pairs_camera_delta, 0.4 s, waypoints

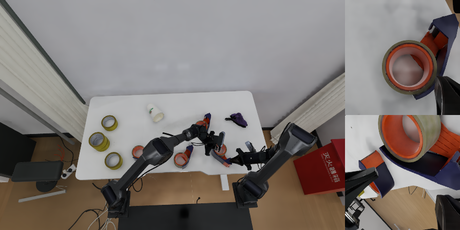R 338 257 1079, -69 26 68, 55 80 26, 0. L 248 195 1106, 54 55 64, -30 84 -46, 0. Camera 1180, -2 -47 -88

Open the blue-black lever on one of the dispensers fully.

R: position x=-4 y=+14 z=+27 rotation rx=-0.5 ry=+1.1 rz=-0.6 | L: position x=+21 y=+16 z=+1 rotation rx=+0.1 ry=+0.0 rz=+0.0
